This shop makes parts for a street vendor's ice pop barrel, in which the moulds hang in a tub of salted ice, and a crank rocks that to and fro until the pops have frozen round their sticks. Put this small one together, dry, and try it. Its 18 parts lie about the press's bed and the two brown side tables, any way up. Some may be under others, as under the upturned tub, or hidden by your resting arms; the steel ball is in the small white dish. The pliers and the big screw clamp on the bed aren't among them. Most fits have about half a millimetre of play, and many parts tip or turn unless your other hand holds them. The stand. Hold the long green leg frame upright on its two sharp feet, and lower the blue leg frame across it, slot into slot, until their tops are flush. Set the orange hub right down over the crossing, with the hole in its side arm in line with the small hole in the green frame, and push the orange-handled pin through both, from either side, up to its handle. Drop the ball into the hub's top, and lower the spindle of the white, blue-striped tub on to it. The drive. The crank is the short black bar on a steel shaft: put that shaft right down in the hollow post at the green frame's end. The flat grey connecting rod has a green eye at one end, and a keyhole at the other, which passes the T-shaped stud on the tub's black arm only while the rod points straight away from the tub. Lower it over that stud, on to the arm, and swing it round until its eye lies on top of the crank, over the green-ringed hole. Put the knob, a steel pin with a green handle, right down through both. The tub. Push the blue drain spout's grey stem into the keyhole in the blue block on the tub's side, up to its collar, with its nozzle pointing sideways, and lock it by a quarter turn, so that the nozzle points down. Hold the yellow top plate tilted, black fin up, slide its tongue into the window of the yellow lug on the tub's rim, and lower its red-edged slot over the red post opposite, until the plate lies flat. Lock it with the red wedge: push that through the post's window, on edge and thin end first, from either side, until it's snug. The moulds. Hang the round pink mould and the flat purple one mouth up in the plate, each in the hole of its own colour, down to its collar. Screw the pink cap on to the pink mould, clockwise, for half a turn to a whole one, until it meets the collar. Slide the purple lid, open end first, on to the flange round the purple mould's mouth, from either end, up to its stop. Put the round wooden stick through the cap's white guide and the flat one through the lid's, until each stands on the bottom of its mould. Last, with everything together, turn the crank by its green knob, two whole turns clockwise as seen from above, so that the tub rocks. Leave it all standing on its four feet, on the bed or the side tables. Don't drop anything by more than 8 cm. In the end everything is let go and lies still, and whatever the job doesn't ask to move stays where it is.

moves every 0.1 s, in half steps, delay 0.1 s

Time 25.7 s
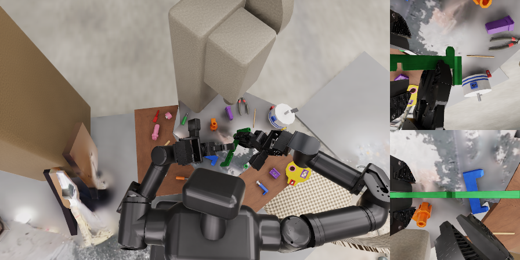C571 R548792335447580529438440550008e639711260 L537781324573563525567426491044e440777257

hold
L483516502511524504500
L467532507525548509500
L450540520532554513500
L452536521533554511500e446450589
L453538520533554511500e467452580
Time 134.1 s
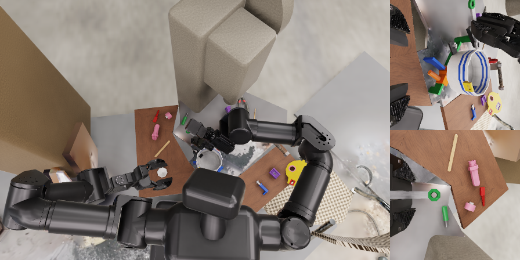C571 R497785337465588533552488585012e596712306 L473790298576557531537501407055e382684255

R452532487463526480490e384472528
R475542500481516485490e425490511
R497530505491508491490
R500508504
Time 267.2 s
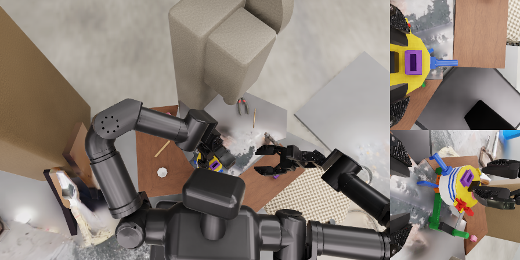C571 R562780308419558511514501599054e642694236 L519774304515596477421498439055e436671309

L438490584513550498500
L431502592513554498500
L425514596512552500500
L426518594510550499500
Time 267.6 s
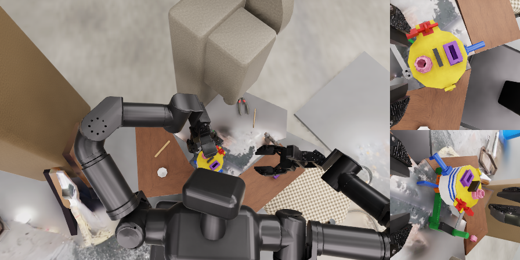C571 R562780308419558511514501599054e642694236 L507771321509598481404504473055e427674307

L428522593510548499500
L428528593509546500500
L429534589509544500500
L431538588509544500500
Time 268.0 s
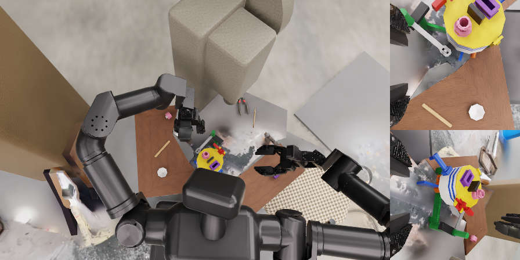C571 R562780308419558511514501599054e642694236 L492776339504599486401505509055e426683310

L437544586508544498500
L440550584508544498500
L442560577507542499500
L446566573507542499500
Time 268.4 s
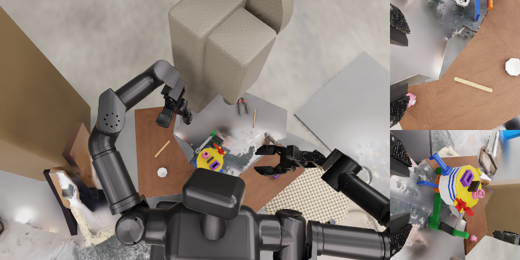C571 R562780308419558511514501599054e642694236 L479785357501600492409504541055e432694315

L452576567507542499500
L453586570508546498500
L443604574510552499500
L435620581511560501500e510516503
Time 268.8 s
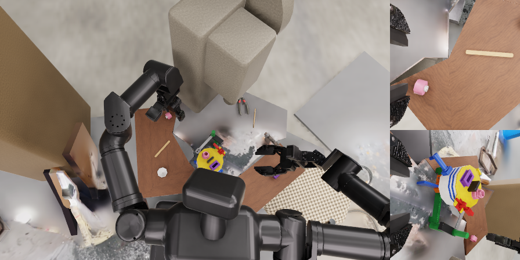C571 R562780308419558511514501599054e642694236 L472796368501600497420503559055e437704317

L446590557507550504500e508508502
L457554524502536505500
L475516504499512506500
L497498501
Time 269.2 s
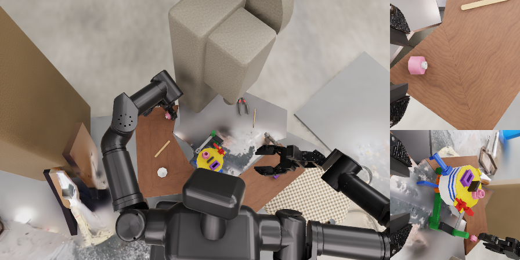C571 R562780308419558511514501599054e642694236 L465810376501600500436500577055e438706317

hold
L496498500
L496498500
hold
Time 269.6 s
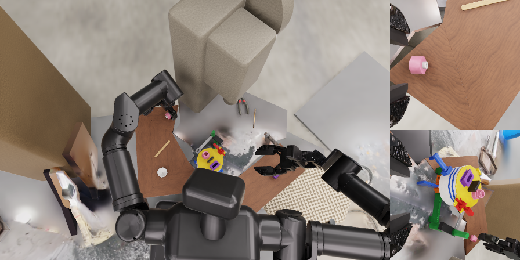C571 R562780308419558511514501599054e642694236 L465810376501600500436500577055e439706317

hold
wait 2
L500518500
L500532500
L499538497
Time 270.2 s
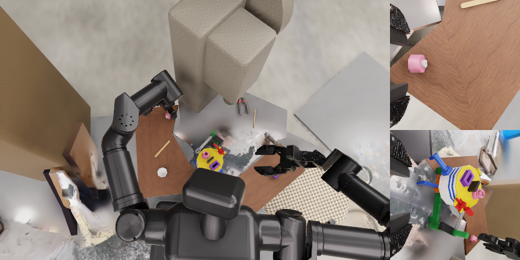C571 R562780308419558511514501599054e642694236 L465811377500600500436500577055e439706317

L501526498
L501520498
L503518499
L500518500
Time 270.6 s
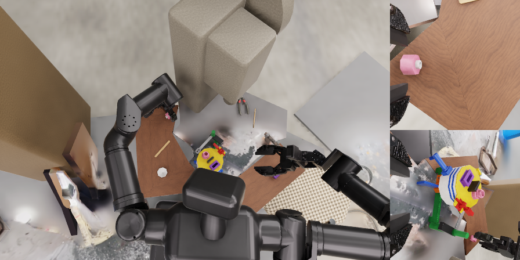C571 R562780308419558511514501599054e642694236 L465816376500600500436500577055e440709317

L501516503
L500516500
L503516499
L500516500
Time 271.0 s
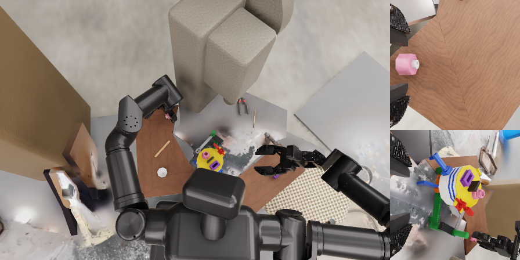C571 R562780308419558511514501599054e642694236 L465819376500600500436500577055e440711317

L502510501
L500506500
hold
L502502501502500501460
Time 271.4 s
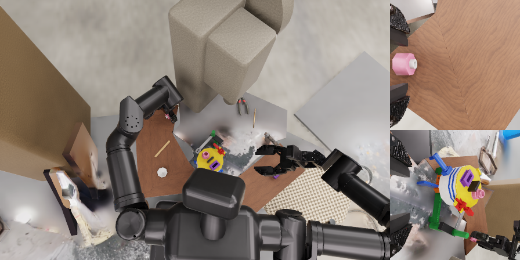C571 R562780308419558511514501599054e642694236 L464820376500600500436500577055e441712317

L503502499502500501460
L504502497500500500460
L501500498500498500470
L500500500500498500470
